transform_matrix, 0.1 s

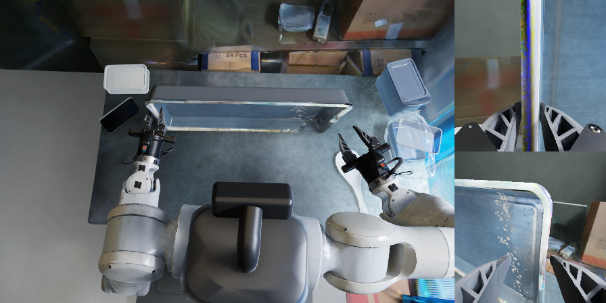R 351 -310 294, 87 48 -10, 49 -86 9, 49. L 446 266 201, 98 -15 11, -15 -99 -3, 16. Camera -45 41 1361, 30 0 -96, 3 -100 1
right matrix: 0.042 0.493 0.869 0.351 0.132 -0.865 0.485 -0.310 0.990 0.094 -0.101 0.294; gripper: 0.049
left matrix: -0.109 -0.148 0.983 0.446 -0.011 -0.989 -0.150 0.266 0.994 -0.027 0.107 0.201; gripper: 0.016

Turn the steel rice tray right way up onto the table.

right matrix: 0.015 0.416 0.909 0.353 0.099 -0.905 0.413 -0.314 0.995 0.084 -0.055 0.261; gripper: 0.048
left matrix: -0.109 -0.149 0.983 0.446 -0.012 -0.988 -0.151 0.266 0.994 -0.028 0.106 0.201; gripper: 0.000
